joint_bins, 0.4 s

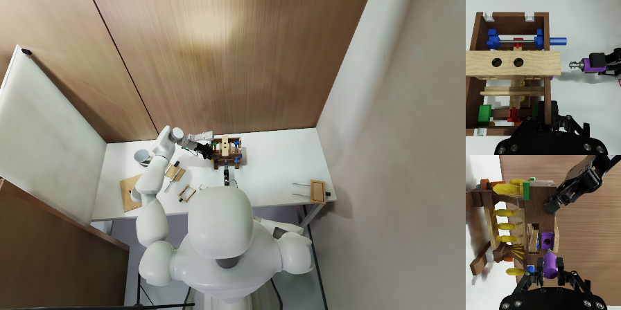R joints 23 14 -67 -97 -80 66 18, 505 -12 145, 100 -3 -1, 1 2 100, 17. L joints -93 14 126 -33 -79 -3 -73, 580 51 149, -3 -71 -71, -100 4 0, 8. Camera -136 -29 1298, 52 -2 -85, -7 -100 -3

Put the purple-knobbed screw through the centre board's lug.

114 113 149 138 113 111 123 0 128 128 128 128 128 128 128 0
